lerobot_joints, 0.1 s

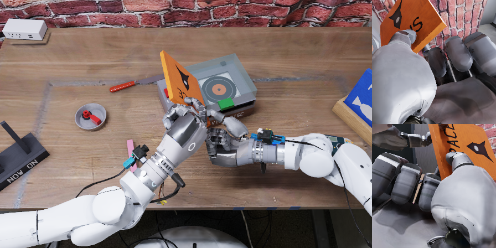R joints -45 -50 -31 -96 157 -46 -22, 481 -16 222, 46 69 56, 39 -72 57, 5, tips -53 -158 229, -54 -172 231, -28 -145 134, -8 -148 133, 10 -153 129. L joints 21 62 87 -133 140 31 -30, 482 23 269, 97 24 -4, 21 -76 62, 8, tips -62 157 215, -63 174 216, -32 146 134, -10 144 129, 6 152 117. Camera 40 13 880, 53 1 -85, 1 -100 0
{"right_j1.pos": -45.1, "right_j2.pos": -49.8, "right_j3.pos": -31.2, "right_j4.pos": -96.2, "right_j5.pos": 157.2, "right_j6.pos": -46.0, "right_j7.pos": -21.9, "right_grip.pos": 6, "right_thumb_x.pos": -52.8, "right_thumb_y.pos": -157.7, "right_thumb_z.pos": 228.8, "right_index_x.pos": -53.6, "right_index_y.pos": -172.3, "right_index_z.pos": 231.1, "right_middle_x.pos": -28.4, "right_middle_y.pos": -144.5, "right_middle_z.pos": 133.6, "right_ring_x.pos": -8.1, "right_ring_y.pos": -148.0, "right_ring_z.pos": 132.5, "right_little_x.pos": 10.3, "right_little_y.pos": -153.1, "right_little_z.pos": 129.4, "left_j1.pos": 21.3, "left_j2.pos": 61.9, "left_j3.pos": 86.6, "left_j4.pos": -132.7, "left_j5.pos": 140.4, "left_j6.pos": 30.7, "left_j7.pos": -30.2, "left_grip.pos": 9, "left_thumb_x.pos": -62.2, "left_thumb_y.pos": 156.7, "left_thumb_z.pos": 215.1, "left_index_x.pos": -62.5, "left_index_y.pos": 173.6, "left_index_z.pos": 215.7, "left_middle_x.pos": -32.4, "left_middle_y.pos": 145.6, "left_middle_z.pos": 134.4, "left_ring_x.pos": -10.1, "left_ring_y.pos": 143.6, "left_ring_z.pos": 129.1, "left_little_x.pos": 5.8, "left_little_y.pos": 151.5, "left_little_z.pos": 117.1}

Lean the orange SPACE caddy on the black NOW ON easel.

{"right_j1.pos": -45.1, "right_j2.pos": -49.8, "right_j3.pos": -31.2, "right_j4.pos": -96.1, "right_j5.pos": 157.1, "right_j6.pos": -46.0, "right_j7.pos": -22.0, "right_grip.pos": 46, "right_thumb_x.pos": -55.5, "right_thumb_y.pos": -153.3, "right_thumb_z.pos": 231.0, "right_index_x.pos": -55.0, "right_index_y.pos": -176.2, "right_index_z.pos": 232.4, "right_middle_x.pos": -28.4, "right_middle_y.pos": -144.4, "right_middle_z.pos": 133.8, "right_ring_x.pos": -8.2, "right_ring_y.pos": -148.1, "right_ring_z.pos": 132.4, "right_little_x.pos": 10.3, "right_little_y.pos": -153.1, "right_little_z.pos": 129.4, "left_j1.pos": 21.2, "left_j2.pos": 62.1, "left_j3.pos": 86.7, "left_j4.pos": -132.8, "left_j5.pos": 140.3, "left_j6.pos": 30.8, "left_j7.pos": -29.9, "left_grip.pos": 0, "left_thumb_x.pos": -62.2, "left_thumb_y.pos": 156.7, "left_thumb_z.pos": 215.1, "left_index_x.pos": -62.8, "left_index_y.pos": 174.3, "left_index_z.pos": 215.9, "left_middle_x.pos": -32.4, "left_middle_y.pos": 145.6, "left_middle_z.pos": 134.4, "left_ring_x.pos": -10.1, "left_ring_y.pos": 143.7, "left_ring_z.pos": 129.0, "left_little_x.pos": 5.8, "left_little_y.pos": 151.5, "left_little_z.pos": 117.1}
